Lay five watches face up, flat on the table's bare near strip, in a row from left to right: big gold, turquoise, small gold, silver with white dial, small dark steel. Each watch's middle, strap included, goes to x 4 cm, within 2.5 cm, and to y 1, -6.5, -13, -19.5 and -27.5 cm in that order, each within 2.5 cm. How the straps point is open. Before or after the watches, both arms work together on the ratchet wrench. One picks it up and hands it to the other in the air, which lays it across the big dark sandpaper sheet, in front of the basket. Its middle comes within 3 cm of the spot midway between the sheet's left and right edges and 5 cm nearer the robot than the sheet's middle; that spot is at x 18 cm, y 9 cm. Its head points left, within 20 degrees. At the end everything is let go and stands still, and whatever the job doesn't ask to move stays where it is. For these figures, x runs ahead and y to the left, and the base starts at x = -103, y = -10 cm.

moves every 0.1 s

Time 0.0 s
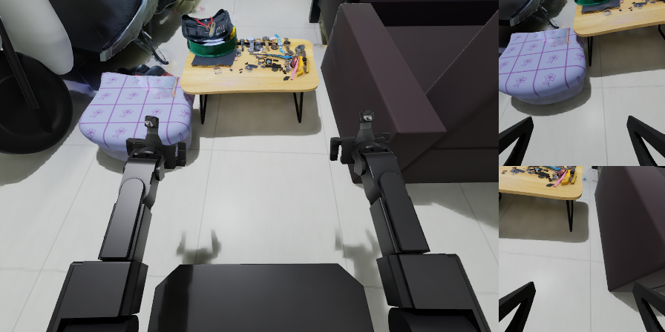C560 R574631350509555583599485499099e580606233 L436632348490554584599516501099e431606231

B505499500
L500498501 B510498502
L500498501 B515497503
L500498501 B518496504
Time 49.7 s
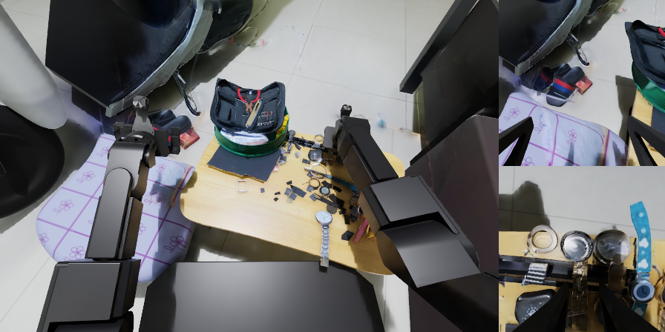C560 R567652355509594532597498478030e577596265 L434617347490554584599516502099e427605231

R499492509
R499492509
R499492509
R499492509
R498493507
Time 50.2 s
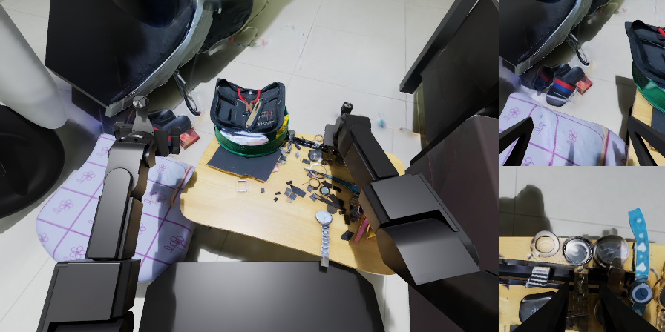C560 R567651357509594533597499477030e577595266 L434617347490554584599516502099e427605231

R498497503
hold
hold
hold
R499504500
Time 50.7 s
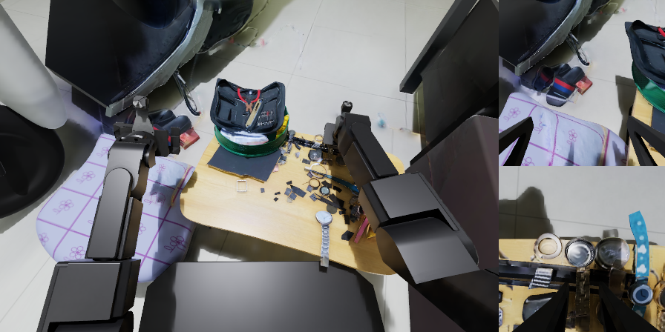C560 R566650357509594533597499477030e577595266 L434617347490554584599516502099e427605231

R499508501
R499511500
R500512499
R501509499
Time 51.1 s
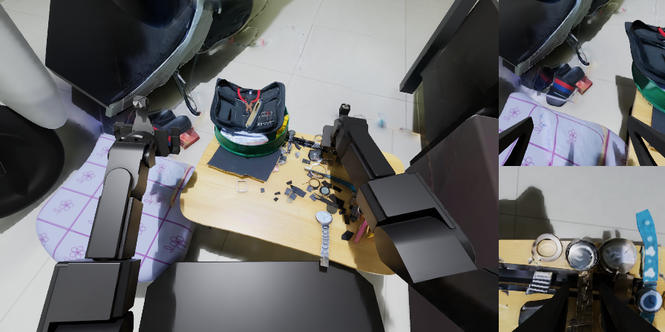C560 R566653358508594534597499478030e576595267 L434617347490554584599516502099e427605231

R501508500
R500508501
R500508500
R500507500
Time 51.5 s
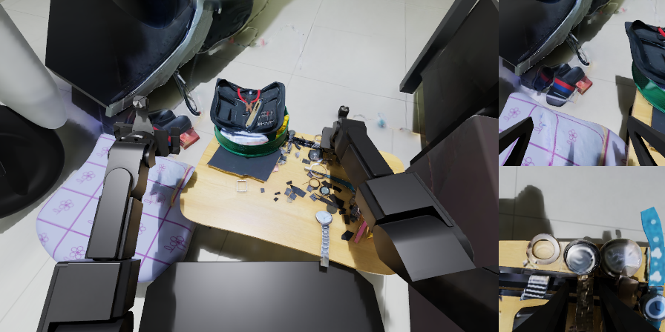C560 R566655358508594534597499478030e576595267 L434617347490554584599516502099e427605231

R500506499
R500506497
R500506497
R500506497
R500506497
R500506497
R500506496
R500506496
R500506496
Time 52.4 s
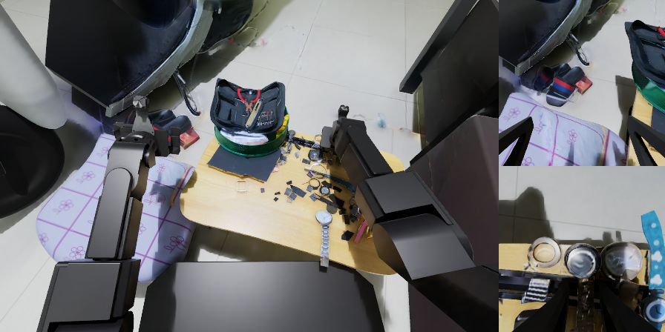C560 R566655359508593535597500477030e576595268 L434617347490554584599516502099e427605231

R500506496499499500470
R500506496499499500470
R501505496499500500485
R502505496499500500486
R502505496499500500486
R502500496
R501496496
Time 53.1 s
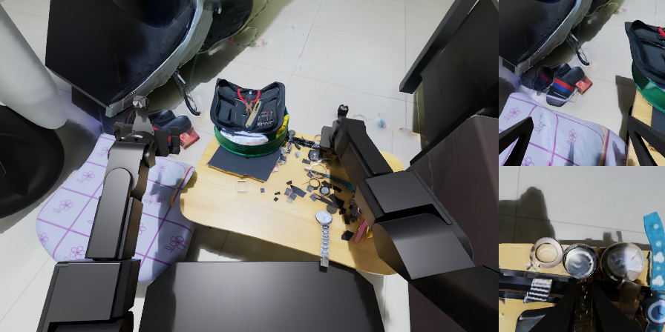C560 R565655359508594534598500478015e576595268 L434617347490554584599516502099e427605231

R501489497
R502483499
R501477502
R501472505504499499490
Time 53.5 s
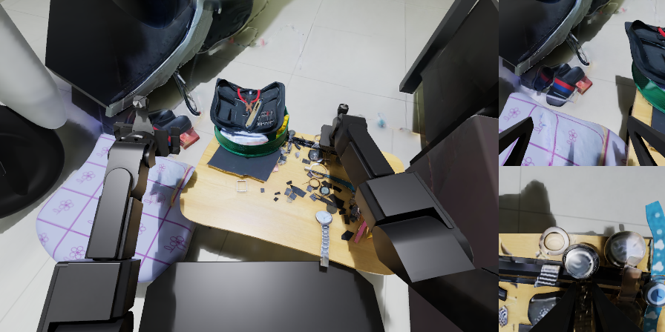C560 R563651357505595531597502477015e576595267 L434617347490554584599516502099e427605231

R504479506504499498490
R506488504503499498490
R506495501
R506495502
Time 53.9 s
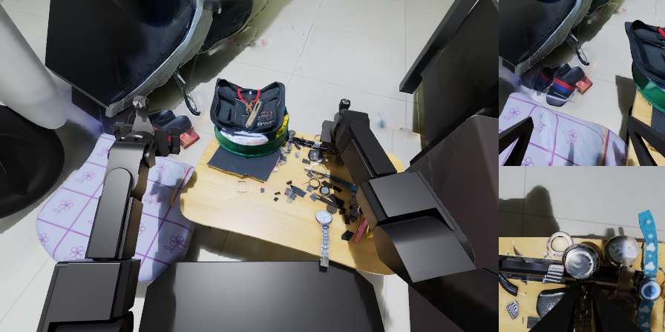C560 R563649358505595532597502477015e576595267 L434617347490554584599516502099e427605231

R506494502502500498490
R506494502
R504496501
R501498500
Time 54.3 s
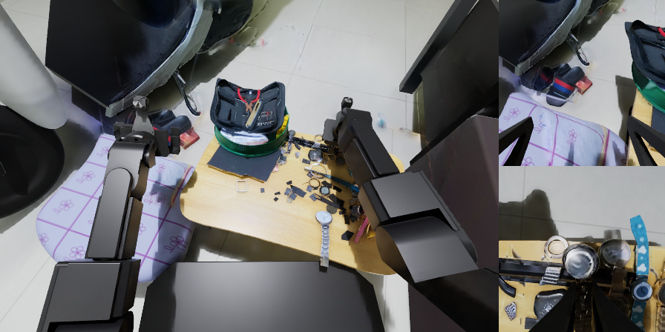C560 R565647358507594534597501477015e577595266 L434617347490554584599516502099e427605231

hold
hold
R494500486500498500490
R488500473500496500490
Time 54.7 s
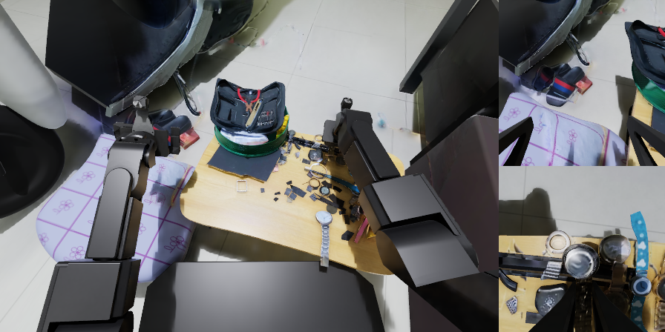C560 R564647355507594534598501479015e577596264 L434617347490554584599516502099e427605231

R489502477501497500490
R488500478501497500490
R486494477502497500490
R482493472502496501490
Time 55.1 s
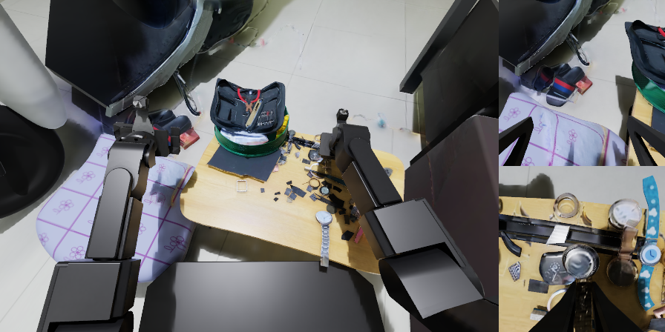C560 R559647344505594534599500483015e578601254 L434617347490554584599516502099e427605231

R488500479
R490498481501497500490
R488494478502497500490
R483495469501496500490
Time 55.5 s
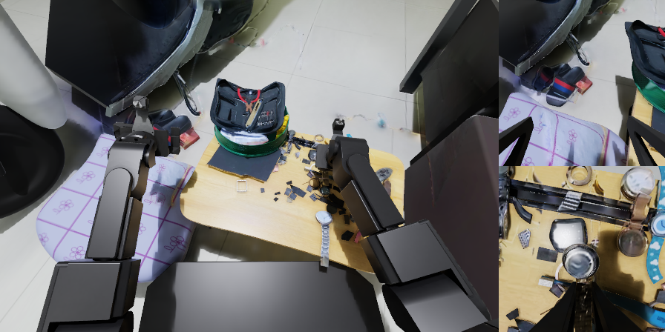C560 R554646334504594534599500487015e578603245 L434617347490554584599516502099e427605231

R488501477
R488498481501497501490
R486494478502497501490
R482497467501496501490
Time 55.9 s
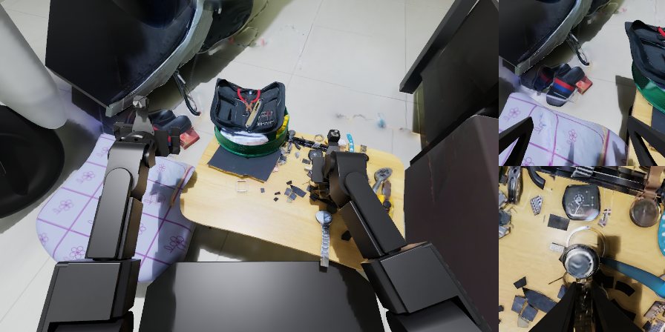C560 R550646324503594535600500491015e578605237 L434617347490554584599516502099e427605231

R488502476499497501490
R489499480500497500490
R487494479502497500490
R481497468501496501490
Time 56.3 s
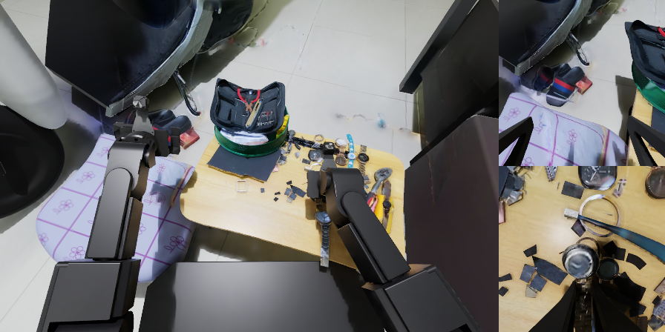C560 R545646314502594535600499496015e578606229 L434617347490554584599516502099e427605231

R488502475499497501490
R487499479500497501490
R486495478502497501490
R481497467501496501490
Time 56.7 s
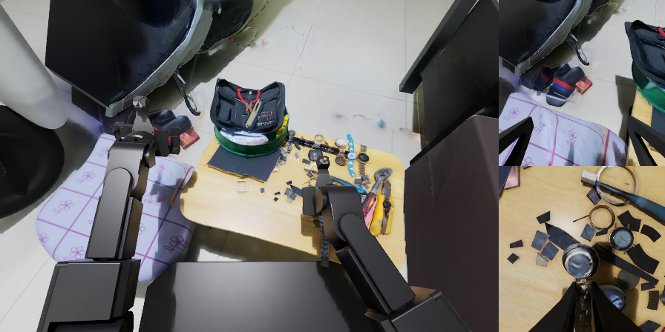C560 R541646304501594535600499500015e578606220 L434617347490554584599516502099e427605231

R487502476
R486501481500498502490
R486500482501498501490
R485503475500497501490
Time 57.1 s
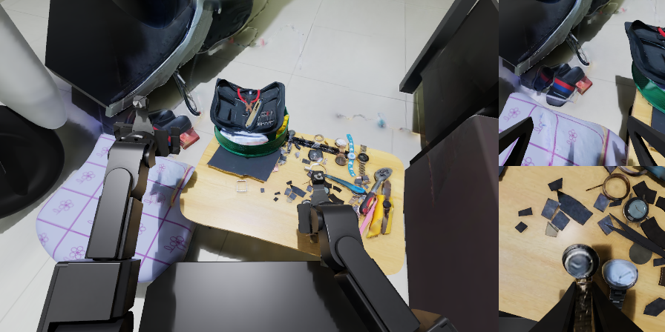C560 R537647294500594535600498504015e578606213 L434617347490554584599516502099e427605231

R489505481e501499489
R494507494
R495510502
R499514501
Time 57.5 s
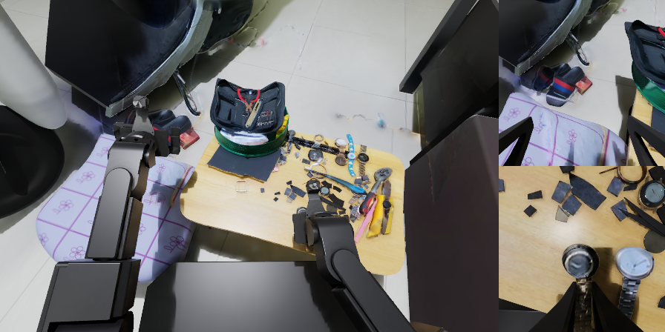C560 R534648291499593537600499505015e578606210 L434617347490554584599516502099e427605231

R499516499
R499514499
R499511499
R499510499
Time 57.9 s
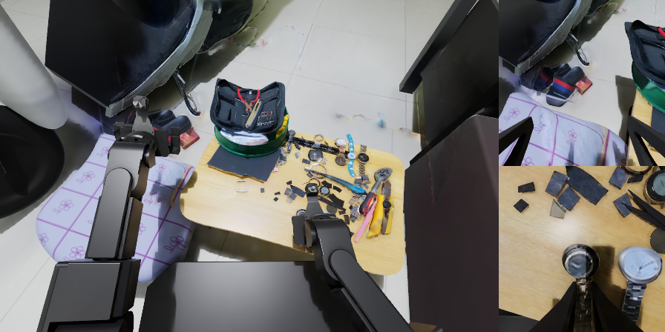C560 R535652291499593536600499505015e578606210 L434617347490554584599516502099e427605231

R499511499
R499512499
R499511499
R499508499
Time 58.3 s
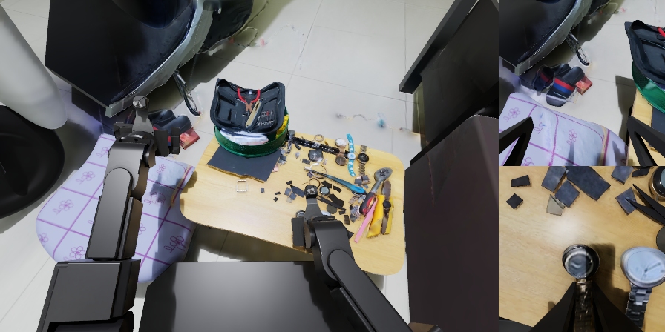C560 R535654291500593536600498505015e578606210 L434617347490554584599516502099e427605231

R499505500
R499504500499500501514
R499504500499500501511
R500503501499500500509
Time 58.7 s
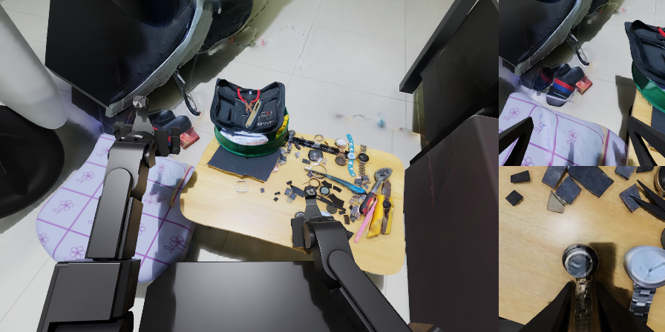C560 R535655291499593535600499506025e578606210 L434617347490554584599516502099e427605231

R499502501
R499501501
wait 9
R499489501
R500478501
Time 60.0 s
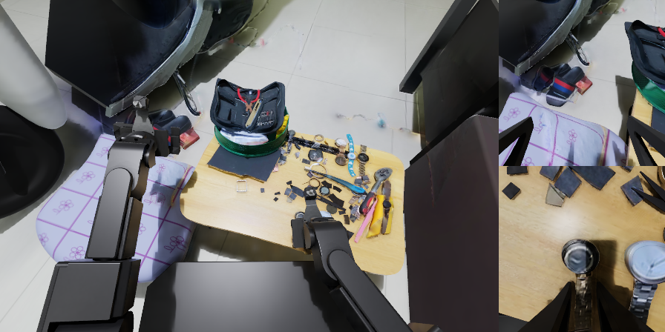C560 R535654289499595532600499506025e578606210 L434617347490554584599516502099e427605231

R508473514502501501509
R517473526504503501509
R521478529504503500505
R526484532504504499500
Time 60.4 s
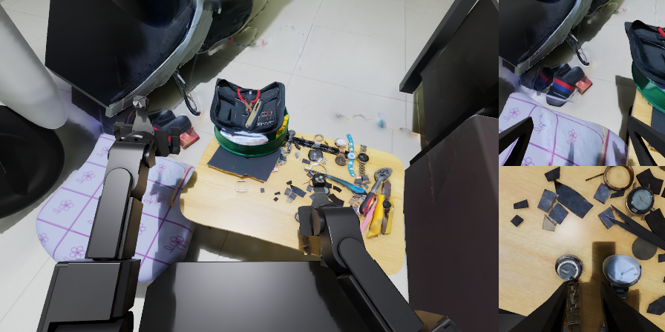C560 R539647296499594533600500502033e580605214 L434617347490554584599516502099e427605231

R526492531502504500500
R528495534502504499500
R533496534501505498500
R531498531500505499500
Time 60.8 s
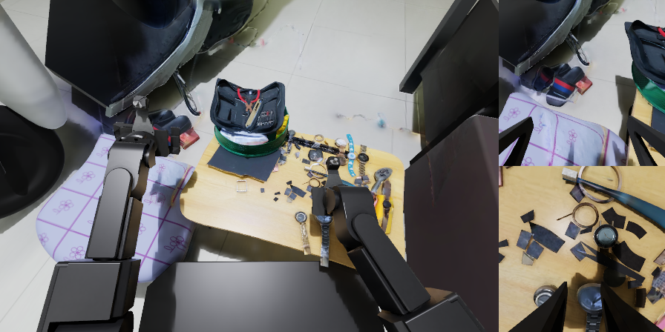C560 R548645307500594535600501497033e583605222 L434617347490554584599516502099e427605231

R532498531501504498500
R531498532501504499500
R532497532501505499500
R532496533501505498500
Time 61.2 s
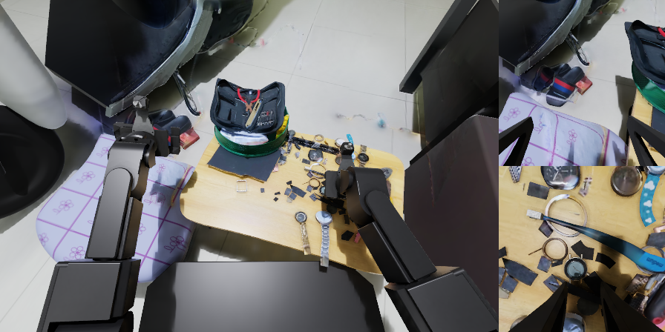C560 R557645316501594534600501492033e586604228 L434617347490554584599516502099e427605231

R532497532500505499500
R532497532500505499500
R533497531501505498500
R531497531501505499500
